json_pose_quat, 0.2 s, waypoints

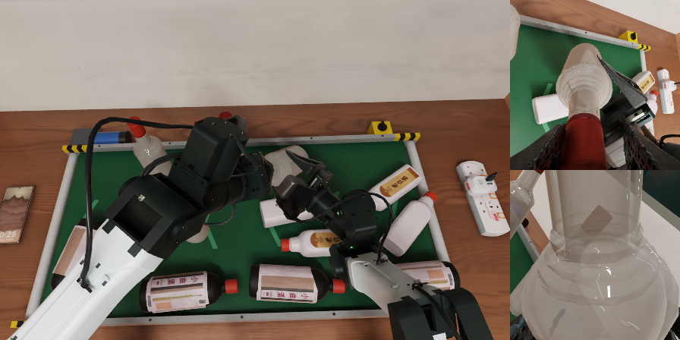R 416 -80 231, 73 68 2, 48 -54 69, 66. L 355 -34 328, 56 -46 -69, -7 -85 51, 43. Camera 78 -37 843, 48 1 -88, -1 -100 -2
{"right": {"position": [0.416, -0.080, 0.231], "rotation": [0.004, 0.509, 0.480, 0.715], "gripper": 0.066}, "left": {"position": [0.355, -0.034, 0.328], "rotation": [0.265, 0.917, 0.048, 0.294], "gripper": 0.043}}

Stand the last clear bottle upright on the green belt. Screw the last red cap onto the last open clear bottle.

{"right": {"position": [0.426, -0.094, 0.231], "rotation": [0.032, 0.527, 0.460, 0.714], "gripper": 0.025}, "left": {"position": [0.348, -0.030, 0.344], "rotation": [0.270, 0.913, 0.038, 0.303], "gripper": 0.044}}
